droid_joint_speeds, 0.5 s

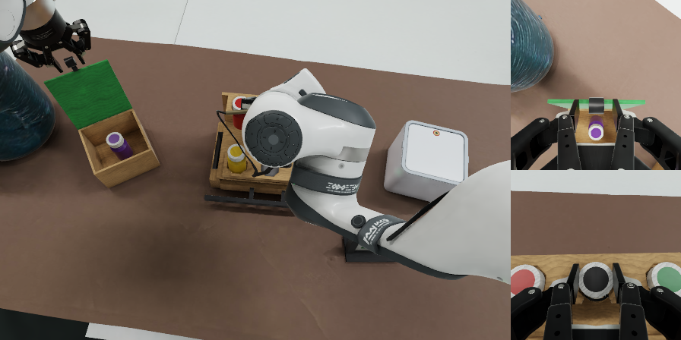R joints 16 20 25 -103 -65 142 85, 621 27 191, 70 1 -72, 2 -100 0, 38. L joints -8 2 7 -109 9 124 -38, 625 468 244, 21 16 -97, 59 -81 0, 45. Camera 181 24 777, 42 4 -91, 13 -99 1

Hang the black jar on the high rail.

[0.00, 0.00, 0.00, 0.00, 0.00, 0.01, 0.02, 0.32, 0.00, 0.00, 0.00, 0.00, 0.00, 0.00, 0.00, 0.50]
